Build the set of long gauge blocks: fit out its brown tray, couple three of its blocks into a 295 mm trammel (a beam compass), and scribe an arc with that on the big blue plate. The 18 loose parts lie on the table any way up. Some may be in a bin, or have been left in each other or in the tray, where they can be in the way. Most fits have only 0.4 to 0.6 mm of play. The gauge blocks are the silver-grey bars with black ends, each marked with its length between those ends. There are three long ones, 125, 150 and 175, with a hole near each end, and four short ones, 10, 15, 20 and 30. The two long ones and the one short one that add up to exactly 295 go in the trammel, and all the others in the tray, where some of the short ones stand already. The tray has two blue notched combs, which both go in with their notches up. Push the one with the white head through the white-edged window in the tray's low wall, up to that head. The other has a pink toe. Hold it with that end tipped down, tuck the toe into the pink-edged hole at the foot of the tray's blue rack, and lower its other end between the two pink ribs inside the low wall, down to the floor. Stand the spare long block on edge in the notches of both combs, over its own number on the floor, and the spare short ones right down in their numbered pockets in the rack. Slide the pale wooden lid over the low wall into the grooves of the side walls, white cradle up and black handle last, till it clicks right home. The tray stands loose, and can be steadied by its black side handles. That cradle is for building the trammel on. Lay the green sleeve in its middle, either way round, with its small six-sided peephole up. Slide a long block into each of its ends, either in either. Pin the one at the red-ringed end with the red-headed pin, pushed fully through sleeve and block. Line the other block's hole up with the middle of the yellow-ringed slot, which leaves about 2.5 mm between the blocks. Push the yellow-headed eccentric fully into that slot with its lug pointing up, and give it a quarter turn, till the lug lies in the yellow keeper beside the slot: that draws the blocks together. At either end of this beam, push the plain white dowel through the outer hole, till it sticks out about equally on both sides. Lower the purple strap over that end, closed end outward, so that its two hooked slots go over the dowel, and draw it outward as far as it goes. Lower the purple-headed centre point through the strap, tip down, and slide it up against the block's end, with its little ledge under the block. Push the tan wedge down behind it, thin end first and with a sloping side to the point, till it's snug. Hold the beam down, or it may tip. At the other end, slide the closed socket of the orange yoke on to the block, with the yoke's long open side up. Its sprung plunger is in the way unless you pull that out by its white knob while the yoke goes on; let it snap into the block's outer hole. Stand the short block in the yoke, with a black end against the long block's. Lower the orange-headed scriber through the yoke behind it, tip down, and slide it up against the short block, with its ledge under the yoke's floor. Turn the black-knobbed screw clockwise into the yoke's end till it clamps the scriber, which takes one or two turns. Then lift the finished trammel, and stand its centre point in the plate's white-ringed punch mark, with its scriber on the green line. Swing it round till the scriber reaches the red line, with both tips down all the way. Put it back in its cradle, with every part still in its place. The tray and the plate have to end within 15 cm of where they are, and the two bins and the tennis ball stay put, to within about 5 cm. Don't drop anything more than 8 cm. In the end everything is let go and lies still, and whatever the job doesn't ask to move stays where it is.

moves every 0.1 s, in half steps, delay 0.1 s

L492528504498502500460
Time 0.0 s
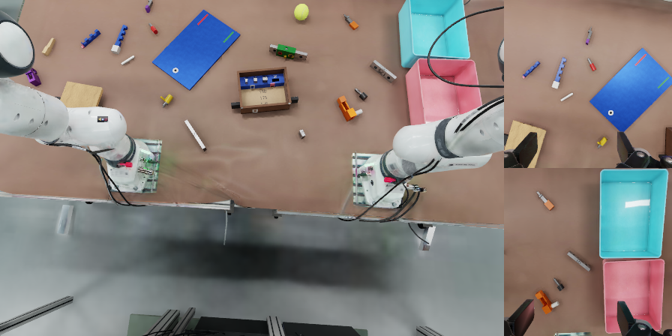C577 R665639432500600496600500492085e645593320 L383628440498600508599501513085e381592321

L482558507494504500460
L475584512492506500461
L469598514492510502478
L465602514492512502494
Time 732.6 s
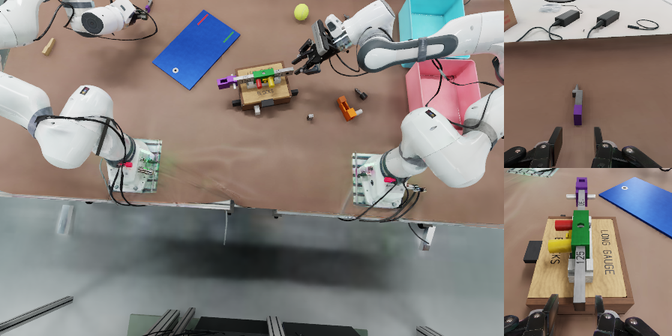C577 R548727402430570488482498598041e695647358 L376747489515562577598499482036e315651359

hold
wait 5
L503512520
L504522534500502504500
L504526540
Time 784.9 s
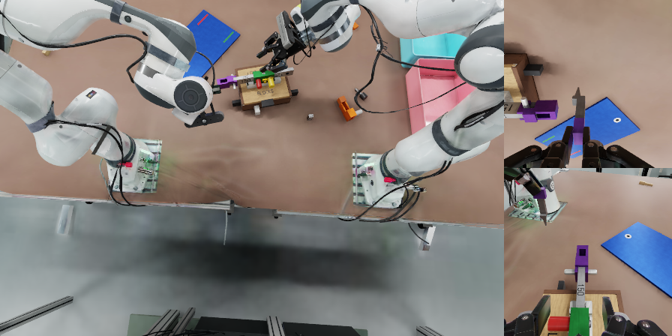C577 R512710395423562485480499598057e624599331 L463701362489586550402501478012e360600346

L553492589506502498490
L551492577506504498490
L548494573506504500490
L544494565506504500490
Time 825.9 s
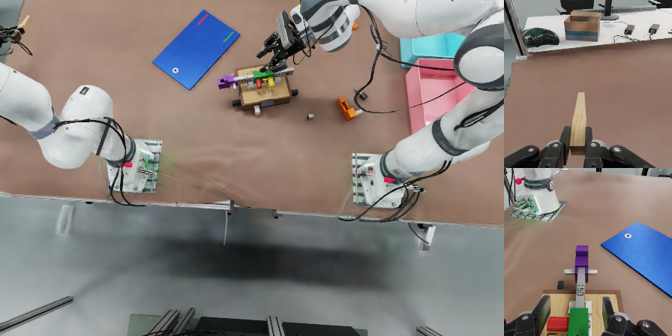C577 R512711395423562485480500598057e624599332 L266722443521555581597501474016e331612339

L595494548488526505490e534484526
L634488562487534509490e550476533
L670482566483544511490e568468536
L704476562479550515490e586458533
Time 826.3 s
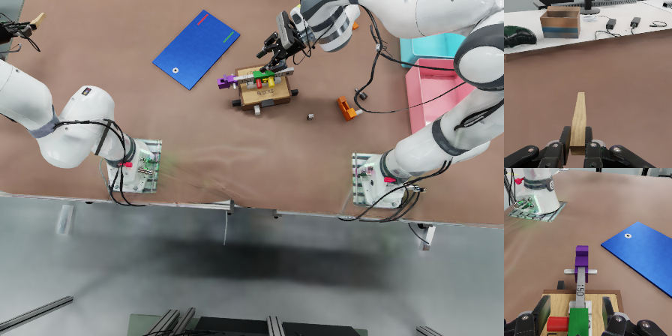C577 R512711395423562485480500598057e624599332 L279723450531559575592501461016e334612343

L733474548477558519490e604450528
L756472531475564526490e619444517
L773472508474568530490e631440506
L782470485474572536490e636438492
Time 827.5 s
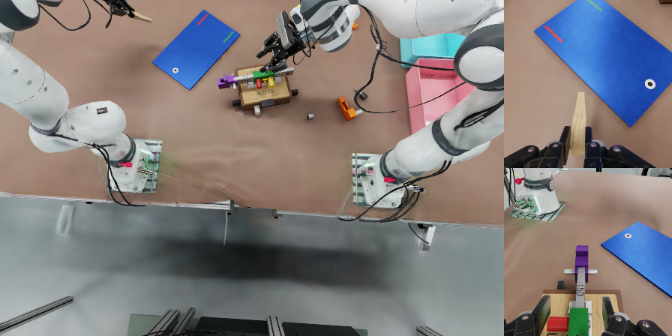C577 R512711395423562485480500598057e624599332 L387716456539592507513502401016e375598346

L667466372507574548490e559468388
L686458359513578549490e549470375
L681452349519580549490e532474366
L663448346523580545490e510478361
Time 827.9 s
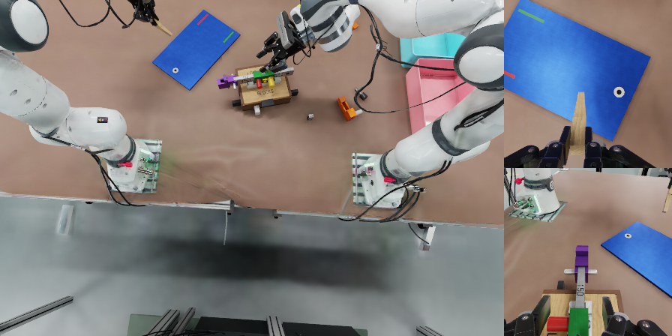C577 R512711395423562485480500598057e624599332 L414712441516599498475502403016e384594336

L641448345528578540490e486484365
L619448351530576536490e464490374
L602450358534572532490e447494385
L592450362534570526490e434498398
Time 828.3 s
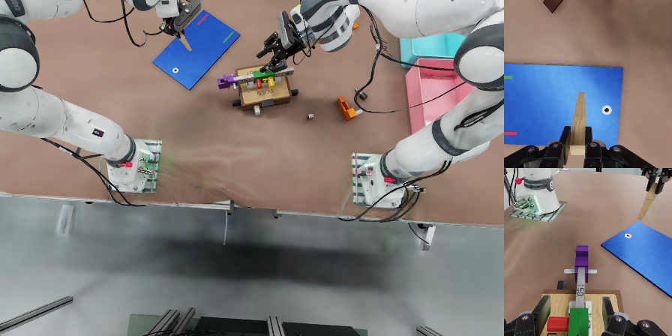C577 R512711395423562485480500598057e624599332 L440705421494599510438504421016e385592321

L582452369535566520490e423502410
L571454376533564516490e415506425
L559458382533558512490e412508437
L550462391529554508490e411512451
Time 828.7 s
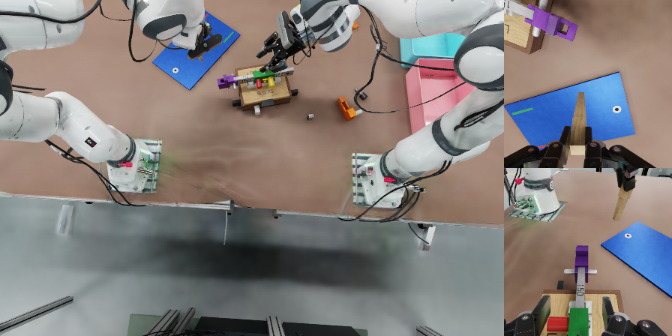C577 R512711395423562485480500598057e624599332 L456698404488594531415506448016e379592311

L540466401526548504490e414512461
L529472414522542503490e418512471
L520478427518534501490e427512478
L509484441512526499490e435512484
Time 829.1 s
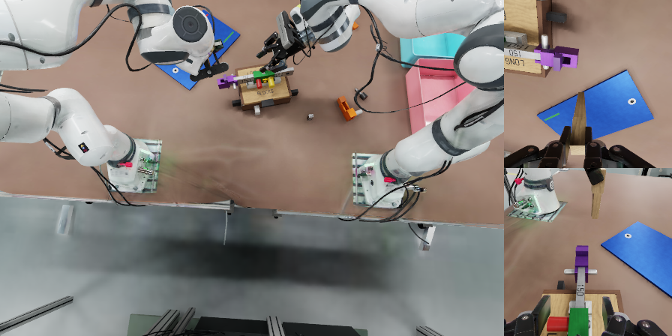C577 R512711395423562485480500598057e624599332 L466693390493588546405508470016e371593307

L497490458508518498490e447510487
L488494473504512498490e457510489
L485498481502508498490
L483500485
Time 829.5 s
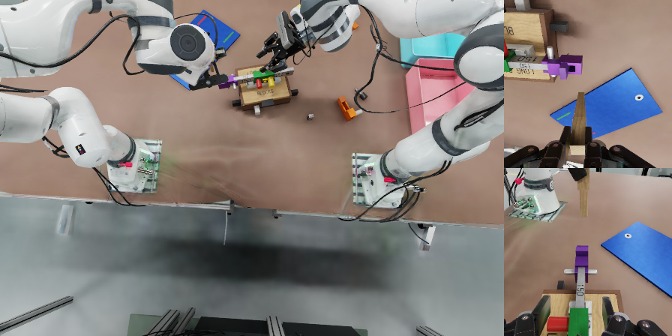C577 R512711395423562485480500598057e624599332 L468691386497586551403509478016e367593306

L485502485
L485502485
L485502485
L487502487
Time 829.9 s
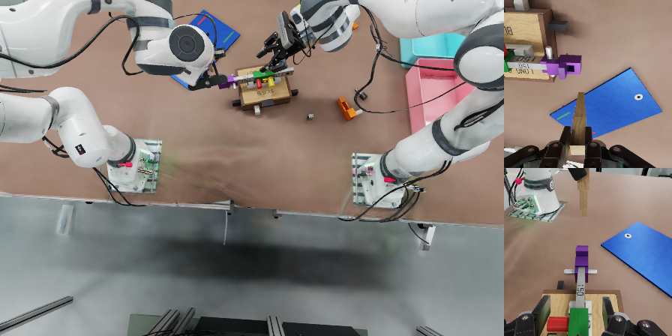C577 R512711395423562485480500598057e624599332 L468691385497586551403509478016e366593306

L491500490
L496498494
hold
hold
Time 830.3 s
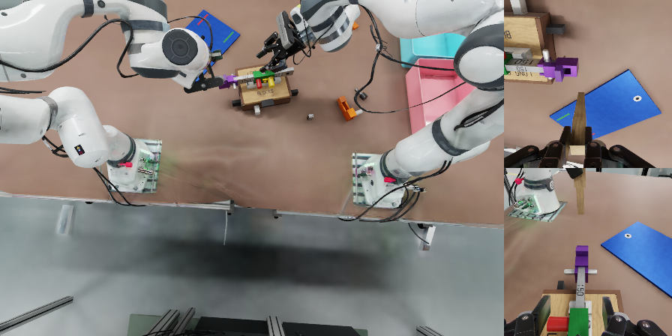C577 R512711395423562485480500598057e624599332 L466691384499586551403511480016e363594304

L504502504
L504502504
L504502504
L504502504
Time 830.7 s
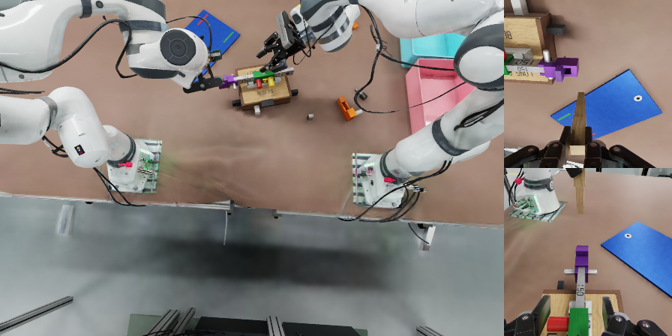C577 R512711395423562485480500598057e624599332 L466691383499586551403511480016e362594304

L504502504
L504502504
L504502504
L522516507
L537526510
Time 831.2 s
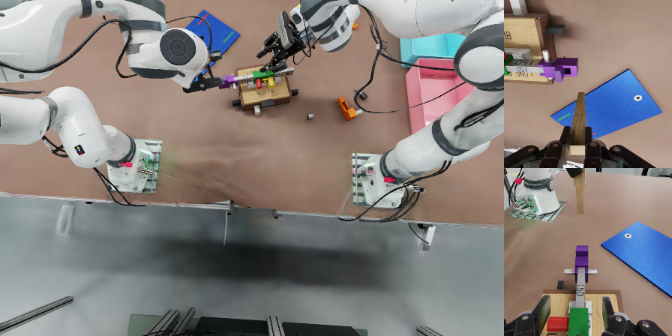C577 R512711395423562485480500598057e624599332 L466691383499586551402511481016e363594304

L539528512
L541530514
L539528514500494500490
L535526514502492500490
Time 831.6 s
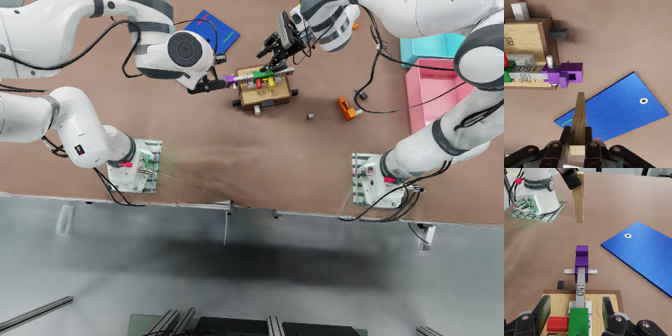C577 R512711395423562485480500598057e624599332 L470695384500586550402510483016e367593307

L529520512502492500490
L525518511502492498490
L521516509502492498490
L518514507504494498490
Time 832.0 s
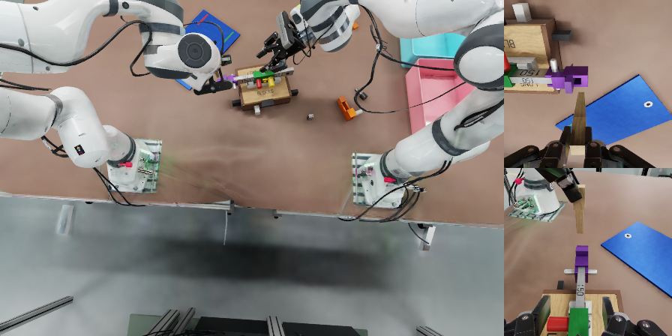C577 R512711395423562485480500598057e624599332 L473698385499587550402509483016e373592310

L516516507504494498490
L516516505504494498490
L514510505502492498490
L510506505502492498490
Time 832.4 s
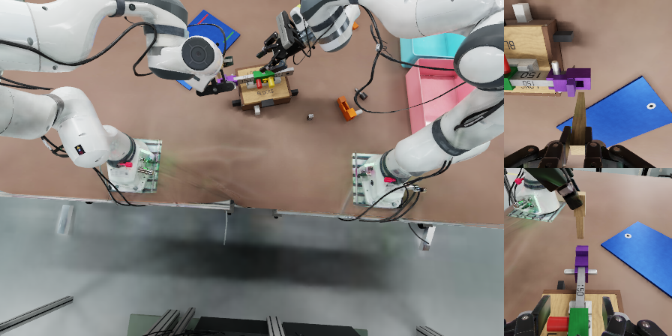C577 R512711395423562485480500598057e624599332 L474701385499587550402508483016e375592311

L510500505502492498490
L508500506504494496490
L508498504504494496490
L508500504504494498490
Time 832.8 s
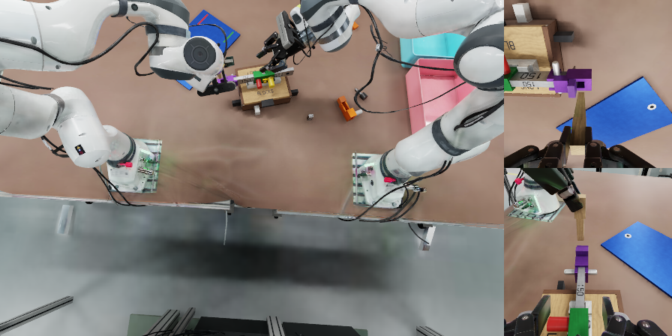C577 R512711395423562485480500598057e624599332 L475701386499587550402509482016e376592311

L506500502502494498490
L504502502
hold
hold
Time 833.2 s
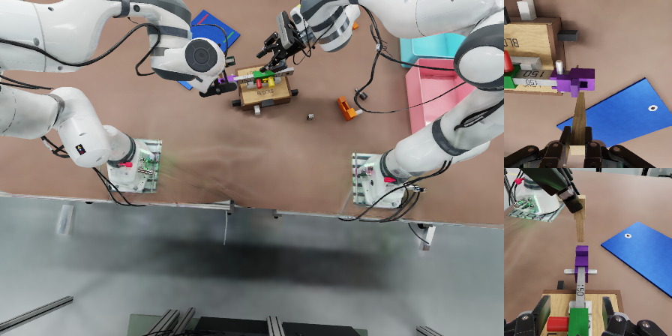C577 R512711395423562485480500598057e624599332 L476701386499586551403510480016e377592311

hold
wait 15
L498508500
L496516500
L496522500502502498490
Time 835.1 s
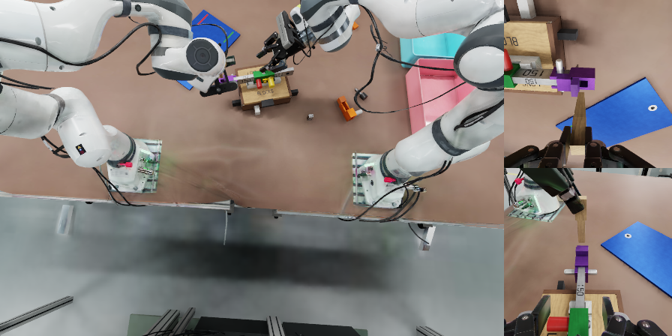C577 R512711395423562485480500598057e624599332 L476701386498586551403510480016e378592311

L496524498
L498530496
L500532496
L502534498
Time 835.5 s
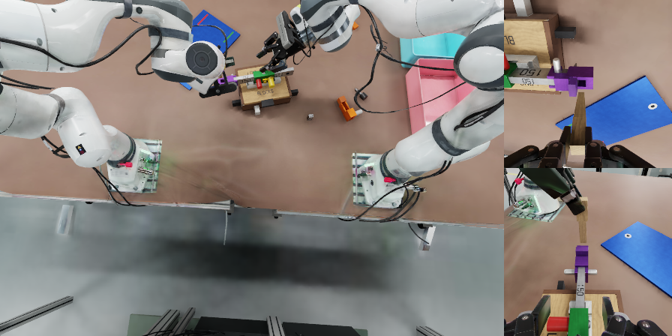C577 R512711395423562485480500598057e624599332 L475703386498585552402510481016e378592311

L502534498
L502534498
L502528498
L502522498
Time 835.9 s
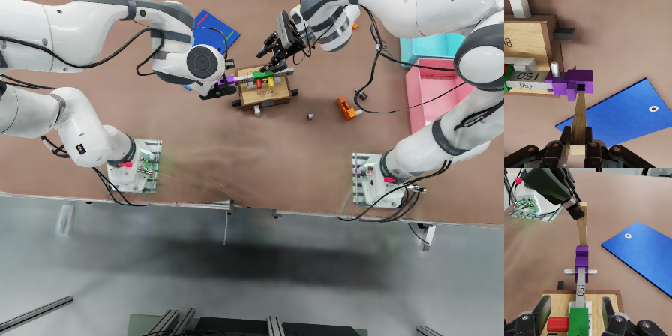C577 R512711395423562485480500598057e624599332 L475705386498585552402510481016e379592312

L502518500
L502514500
L502514500
L500510498
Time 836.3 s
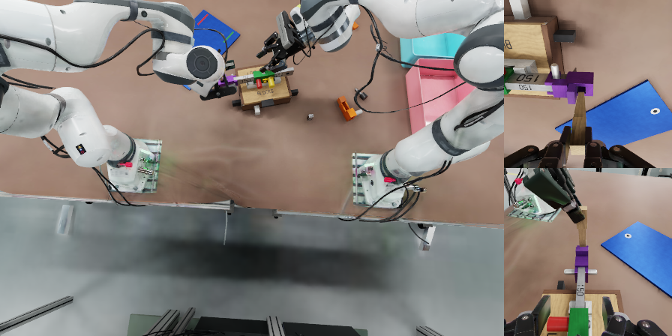C577 R512711395423562485480500598057e624599332 L475707386499585552402511481016e380592312

L500506498
hold
hold
hold
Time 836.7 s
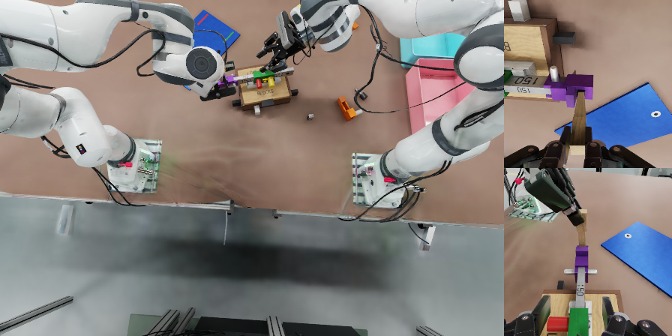C577 R512711395423562485480500598057e624599332 L475708386499586551402511481016e380592313

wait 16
L500500500
L500502500
L500504500
L502506500
L502510500
L502512500
L502514500
L502516500
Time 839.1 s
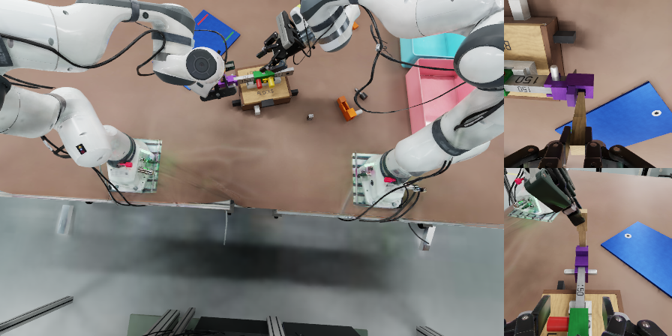C577 R512711395423562485480500598057e624599332 L475708386500585552402511481016e380592313

L502520498
L502522498
L502522498
L500522498
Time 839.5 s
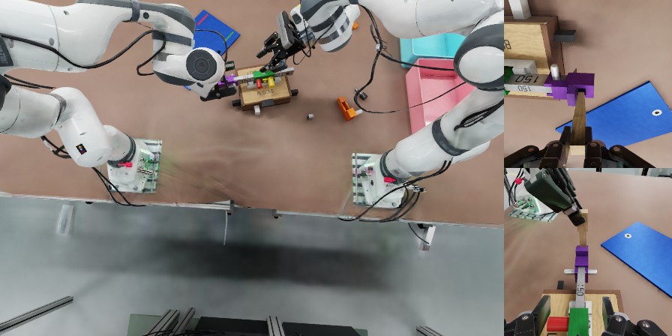C577 R512711395423562485480500598057e624599332 L475708387500585552403511481016e380592313

L500520498
L500518496
L502518496
L502516496
L500516496
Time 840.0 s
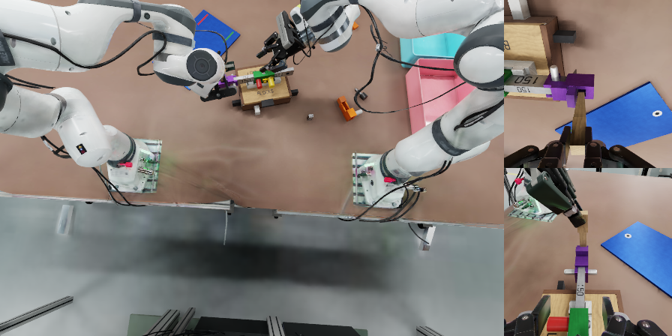C577 R512711395423562485480499598057e624599332 L475709386500585552403511481016e381592313

L500512498
L502510498
L502506498
L502504498
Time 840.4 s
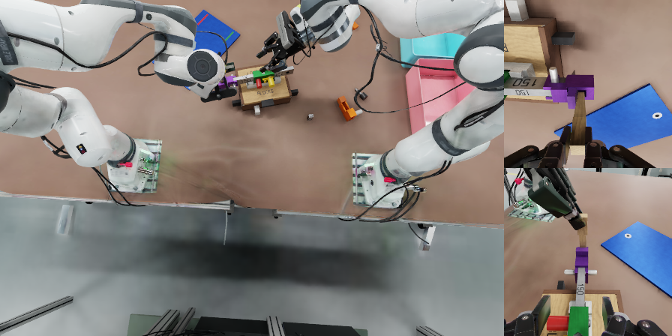C577 R512711395423562485480499598057e624599332 L475710386499586552403511481016e382592314

hold
hold
hold
L498494502
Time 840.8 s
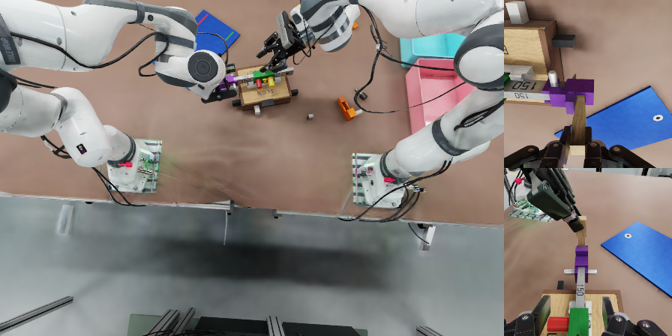C577 R512711395423562485480499598057e624599332 L475711386500586551402511481016e382592314

L498494502
L498494502
L498494502
L498494502
L498498502
L500502502
L500506502
L500510502
L502516502
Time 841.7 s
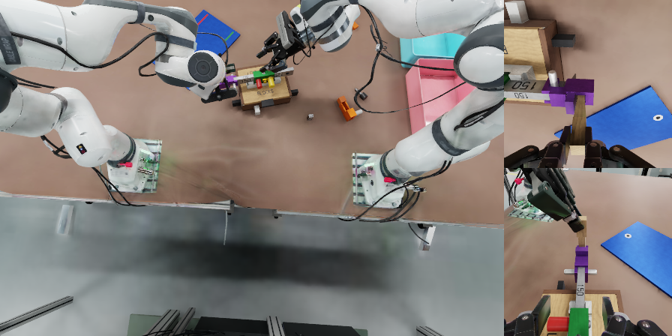C577 R512711395423562485480499598057e624599332 L475711386500586552403511481016e383592314

L502520502
L502524502
L502524502
L502520500
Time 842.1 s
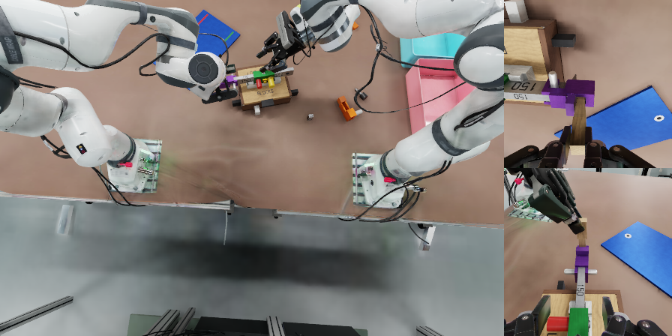C577 R512711395423562485480499598057e624599332 L475712386500585552403511481016e383592314

L502516500
L502512500
L502508500
L502508500
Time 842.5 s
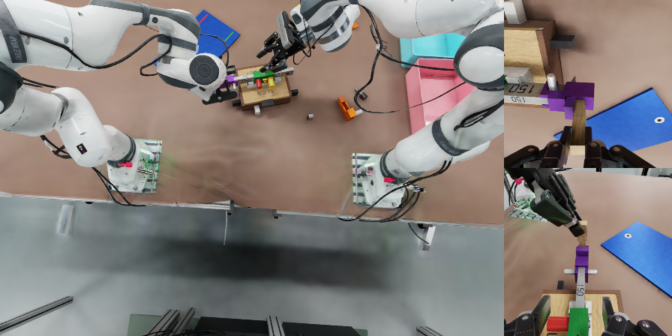C577 R512711395423562485480499598057e624599332 L475714386500586552403511481016e384592315

L502508500
L502508500
L502506500
L502504500
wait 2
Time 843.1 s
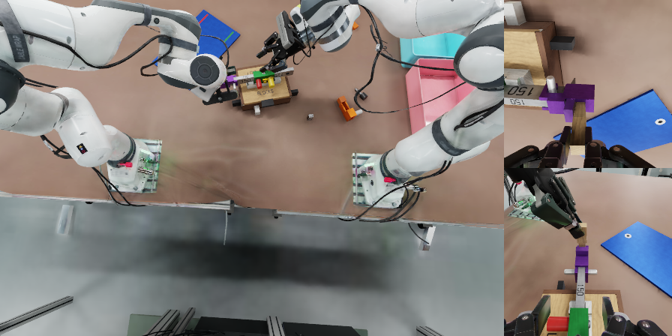C577 R512711395423562485480499598057e624599332 L476715386500586551403511481016e385592316

L500498502500500500514
L500498502500500500514
L500498502500500500514
L500498500500500500505
